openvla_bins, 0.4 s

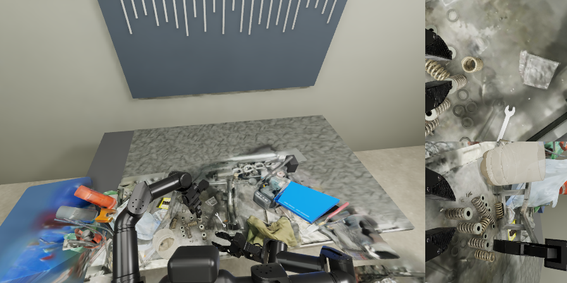R 17 540 1067, -81 1 58, 44 -64 62, 37. L -101 435 1171, 6 73 69, 79 38 -48, 29. Camera 1214, -2 -70 -71

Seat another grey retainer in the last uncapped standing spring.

128 128 128 128 128 128 91 110 127 137 124 116 109 71
